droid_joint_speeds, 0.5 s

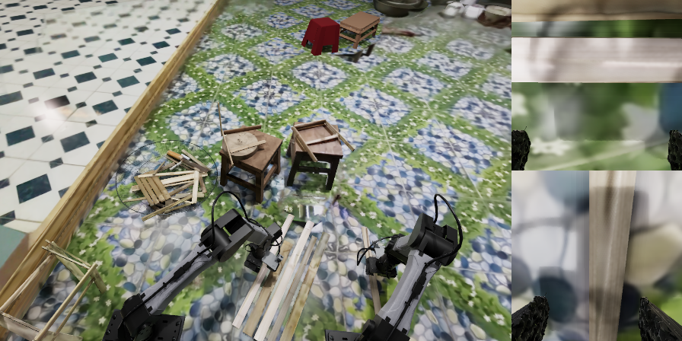R joints -32 156 76 -9 -1 -30, 308 -509 -242, 2 -1 -100, -5 -100 1, 60. L joints -44 167 105 -28 -1 69, 319 2 -246, 0 1 -100, -92 40 0, 89. Camera -87 15 843, 65 2 -76, 8 -100 3

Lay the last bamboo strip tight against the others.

[0.00, 0.00, 0.01, 0.00, 0.01, 0.01, 0.36, 0.00, 0.00, 0.00, 0.00, 0.00, 0.00, 0.05]
